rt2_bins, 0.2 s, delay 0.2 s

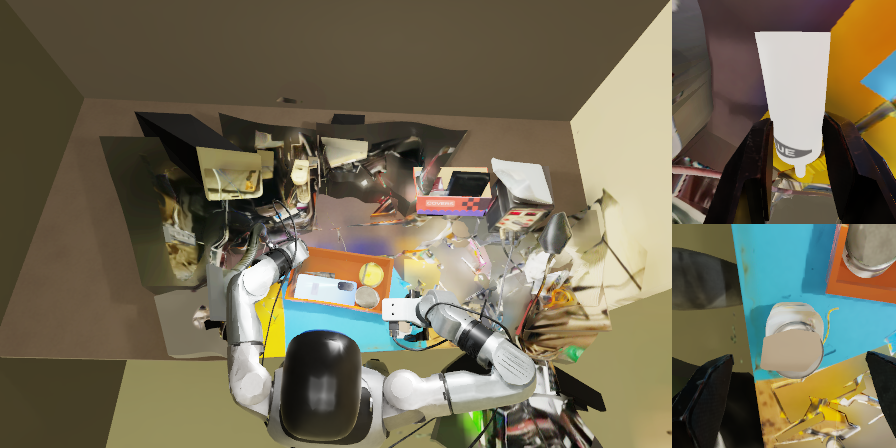R 184 -170 115, -1 26 -97, 100 2 -1, 75. L 324 185 23, 10 40 -91, -76 -57 -33, 24. Camera -12 -14 1113, 40 2 -92, 5 -100 0

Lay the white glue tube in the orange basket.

0 128 128 128 128 128 128 20 127 121 136 127 129 128 194
